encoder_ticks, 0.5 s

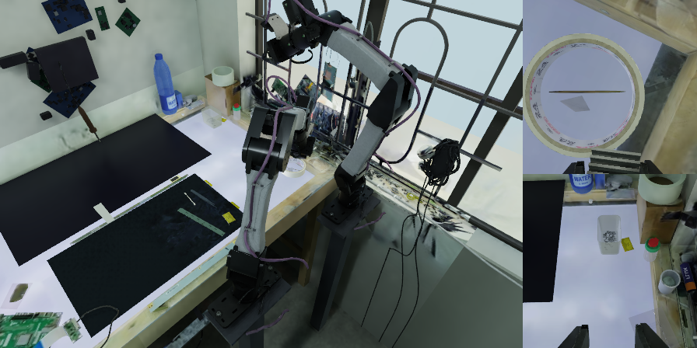R joints 0 77 96 -55 0 -1, 368 -220 406, 81 0 -58, 1 -100 1, 20. L joints -64 118 91 -37 0 1, 218 -222 105, 19 -38 -91, -90 -43 -1, 22. Camera -330 493 856, 52 -51 -69, -70 -72 0
2047,2922,3141,1425,2048,2041,20,1316,3395,3080,1626,2043,2055,22

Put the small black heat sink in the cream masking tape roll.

2047,2922,3141,1425,2048,2041,20,1338,3549,3264,1504,2049,2048,16
